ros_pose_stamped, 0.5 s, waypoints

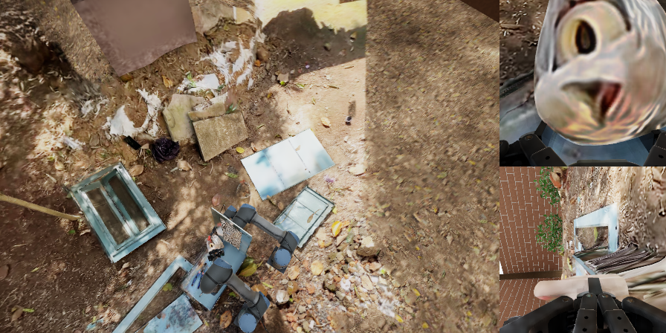R 632 -124 166, 15 97 -17, -2 -17 -99, 0. L 516 -19 126, 43 -32 -85, -60 -80 0, 87. Camera 129 15 2518, 22 -35 -91, -85 -53 0
right_pose: {position: {x: 0.6316, y: -0.1243, z: 0.1659}, orientation: {x: -0.763, y: 0.054, z: -0.050, w: 0.642}}
right_gripper: {position: 0.0000}
left_pose: {position: {x: 0.5162, y: -0.0190, z: 0.1264}, orientation: {x: 0.912, y: -0.303, z: 0.263, w: 0.087}}
left_gripper: {position: 0.0871}

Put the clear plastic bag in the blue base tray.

right_pose: {position: {x: 0.6289, y: -0.1242, z: 0.1593}, orientation: {x: -0.763, y: 0.056, z: -0.048, w: 0.642}}
left_pose: {position: {x: 0.5152, y: -0.0193, z: 0.1202}, orientation: {x: 0.910, y: -0.302, z: 0.268, w: 0.090}}
left_gripper: {position: 0.0876}
